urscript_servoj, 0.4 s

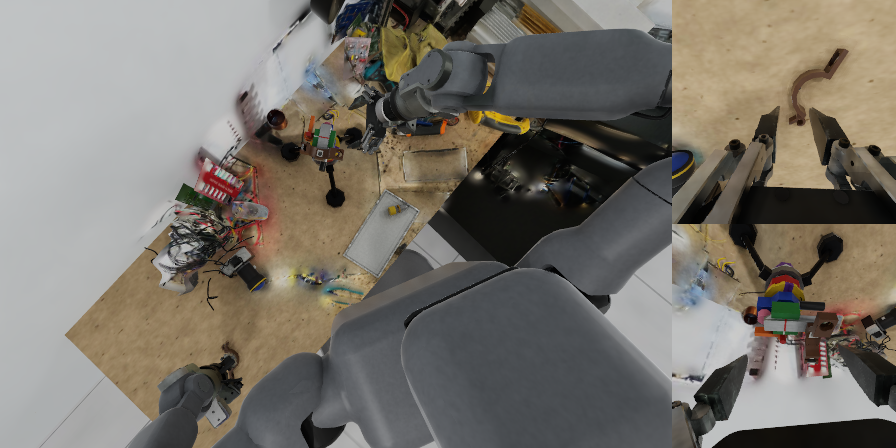R joints -95 -51 60 117 -76 25 14, 447 -56 327, 27 46 -84, -91 42 -7, 88. L joints 40 32 61 -129 74 -18 11, 42 471 76, -1 0 -100, -28 96 1, 30. Camera 172 95 1094, 11 -5 -99, -39 -92 0
servoj([-1.6559, -0.8953, 1.0464, 2.0434, -1.3203, 0.4326, 0.2428]) # right
rq_move(0) # right
servoj([0.6997, 0.5616, 1.0703, -2.2515, 1.2963, -0.3157, 0.1960]) # left
rq_move(170) # left

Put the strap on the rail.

servoj([0.7029, 0.5225, 1.0867, -2.2279, 1.3035, -0.2954, 0.2101]) # left
rq_move(166) # left
